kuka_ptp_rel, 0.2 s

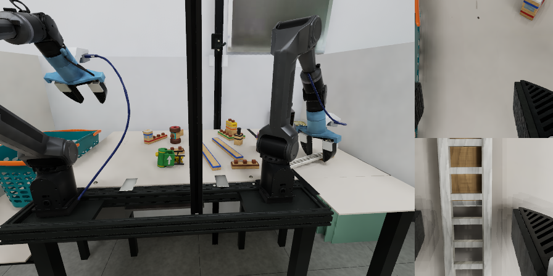R joints -51 91 -43 -9 33 27, 176 -530 22, 9 -26 -96, -94 -34 0, 59. L joints 3 41 -49 -9 61 12, 218 272 235, 66 -7 -75, -9 -100 1, 59. Camera -494 -54 318, 95 -8 -31, -9 -100 0

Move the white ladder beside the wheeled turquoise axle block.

R: PTP_REL {A1 0.25, A2 0.20, A3 -0.09, A4 -0.56, A5 0.16, A6 1.00}
R: GRIP(19.6)
L: GRIP(60.3)
